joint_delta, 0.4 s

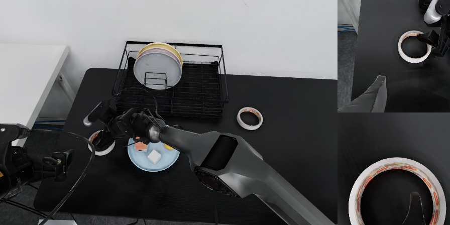R joints 57 158 -129 4 26 -7, 344 252 49, 31 57 -76, 88 -48 1, 43. L joints 5 29 -24 -5 49 6, 169 295 259, 64 -2 -77, -3 -100 0, 98. Camera 12 26 671, 56 2 -83, 4 -100 0

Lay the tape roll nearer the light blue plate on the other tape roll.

R498597357502559500499 L500500500500500500501
